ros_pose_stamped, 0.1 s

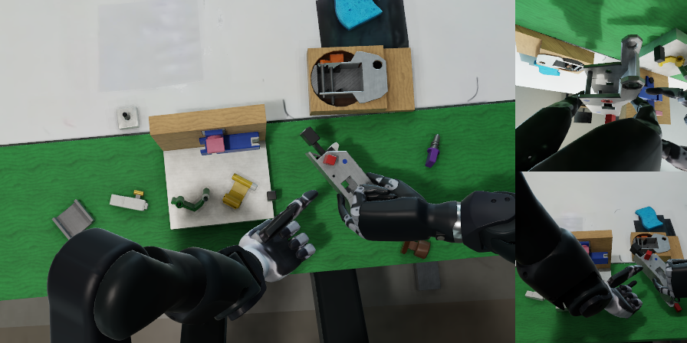R 414 -135 137, 71 38 -59, -52 85 -7, 44, tips 6 91 174, 8 153 188, -6 94 121, -25 98 124, -43 98 120. L 401 -58 160, 70 -71 -4, -1 4 -100, 56, tips 4 107 165, 5 183 167, 14 113 108, 34 116 106, 51 119 104. Camera 306 23 1218, 13 -1 -99, -5 -100 0
right_pose: {position: {x: 0.4142, y: -0.1346, z: 0.1370}, orientation: {x: -0.256, y: 0.854, z: 0.091, w: 0.445}}
right_gripper: {position: 0.0443}
right_thumb: {thumb_x: 0.0063, thumb_y: 0.0908, thumb_z: 0.1738}
right_index: {index_x: 0.0079, index_y: 0.1526, index_z: 0.1879}
right_middle: {middle_x: -0.0064, middle_y: 0.0943, middle_z: 0.1206}
right_ring: {ring_x: -0.0246, ring_y: 0.0977, ring_z: 0.1237}
right_little: {little_x: -0.0429, little_y: 0.0984, little_z: 0.1200}
left_pose: {position: {x: 0.4015, y: -0.0578, z: 0.1596}, orientation: {x: -0.267, y: 0.669, z: -0.638, w: 0.270}}
left_gripper: {position: 0.0564}
left_thumb: {thumb_x: 0.0043, thumb_y: 0.1069, thumb_z: 0.1650}
left_index: {index_x: 0.0045, index_y: 0.1833, index_z: 0.1667}
left_middle: {middle_x: 0.0139, middle_y: 0.1127, middle_z: 0.1083}
left_ring: {ring_x: 0.0345, ring_y: 0.1157, ring_z: 0.1062}
left_little: {little_x: 0.0512, little_y: 0.1194, little_z: 0.1043}

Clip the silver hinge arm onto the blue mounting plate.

right_gripper: {position: 0.0000}
right_thumb: {thumb_x: 0.0063, thumb_y: 0.0905, thumb_z: 0.1739}
right_index: {index_x: 0.0079, index_y: 0.1519, index_z: 0.1879}
right_little: {little_x: -0.0429, little_y: 0.0984, little_z: 0.1199}
left_pose: {position: {x: 0.4015, y: -0.0629, z: 0.1583}, orientation: {x: -0.234, y: 0.685, z: -0.632, w: 0.276}}
left_gripper: {position: 0.0621}
left_thumb: {thumb_x: 0.0043, thumb_y: 0.1072, thumb_z: 0.1650}
left_index: {index_x: 0.0046, index_y: 0.1828, index_z: 0.1668}
